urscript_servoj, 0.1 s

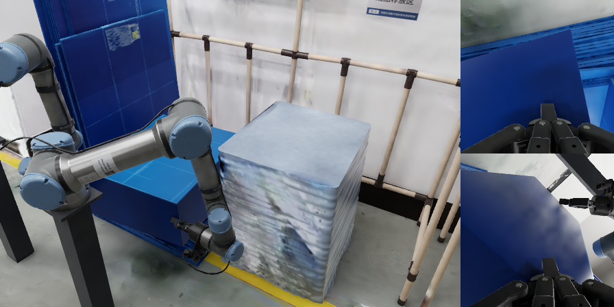R joints -135 -163 -94 -93 139 51, 291 -495 438, 6 99 -11, -72 12 69, 0. L joints -149 -146 -117 -158 -119 -43, 221 -53 419, 64 -9 -76, 15 99 1, 0. Camera -507 -1305 1463, 70 48 -54, 57 -82 1
servoj([-2.3489, -2.8398, -1.6464, -1.6173, 2.4238, 0.8861]) # right
rq_move(255) # right
servoj([-2.5934, -2.5483, -2.0480, -2.7655, -2.0811, -0.7468]) # left
rq_move(255) # left

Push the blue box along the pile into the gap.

servoj([-2.3343, -2.8329, -1.6420, -1.6259, 2.4425, 0.8664]) # right
servoj([-2.5617, -2.5317, -2.0463, -2.7735, -2.0718, -0.7351]) # left
